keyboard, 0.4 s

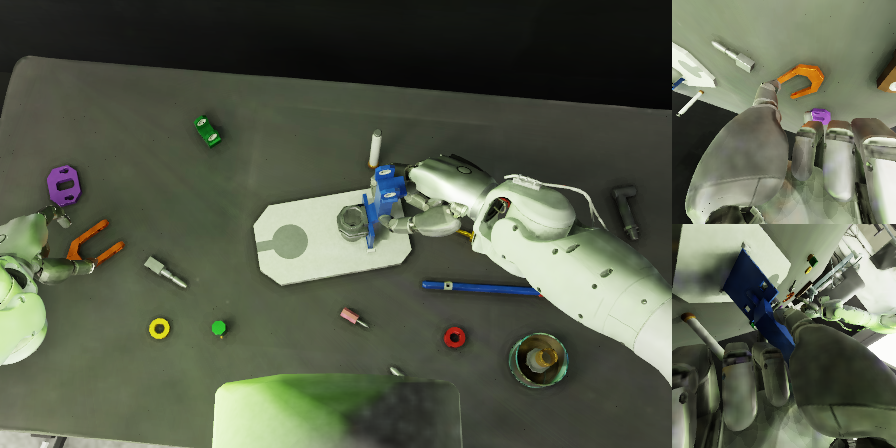R 66 944 305, -72 69 -12, 17 1 -99, 24, tips -49 -75 198, -48 -107 197, -29 -73 101, -9 -77 96, 10 -85 87. L -390 1000 261, 22 96 14, -62 3 78, 65, tips -53 59 199, -52 135 198, -23 80 98, -2 81 92, 15 86 84. Camera 1053, 0 96 28, 100 0 0

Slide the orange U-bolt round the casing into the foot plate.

R> x24 L> f11 z3
